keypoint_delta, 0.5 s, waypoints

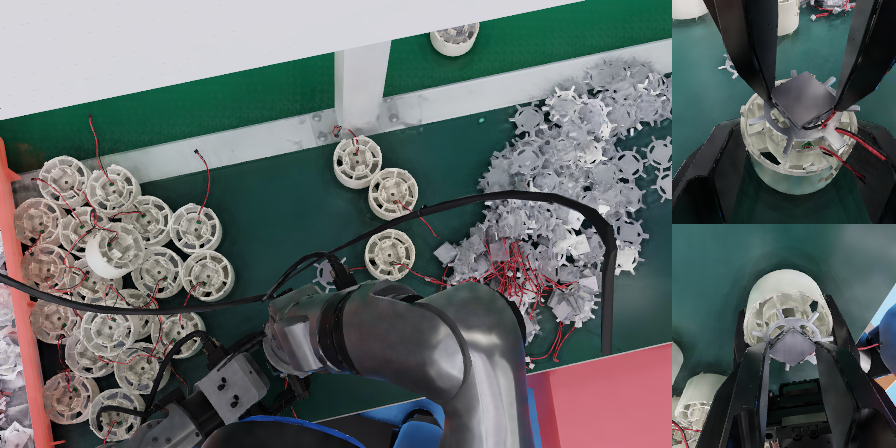R -47 858 39, -12 99 -7, 44 -2 -90, 24. L -48 894 40, 74 38 56, 60 0 -80, 51. Camera 917, 0 98 20, 100 0 0

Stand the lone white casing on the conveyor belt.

R501502502504500489493500510 L500500500492500510507500490
